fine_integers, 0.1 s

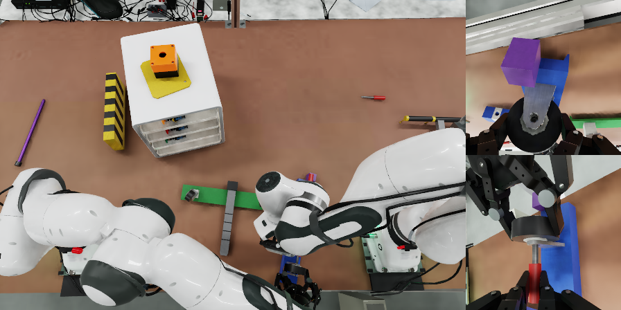R -63 -192 69, -45 -35 -82, 22 85 -48, 16. L -129 -177 66, 73 -18 -66, 25 97 1, 64. Camera -98 20 1039, 36 0 -93, -1 -100 -1
-6288,-19219,6865,-4573,-26299,6223,1569,-12857,-17743,6552,2918,22790,-1201,6426

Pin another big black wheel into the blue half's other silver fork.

-7975,-18715,6852,-4765,-26156,6445,21,-12979,-17655,6361,2943,22820,-1191,2431
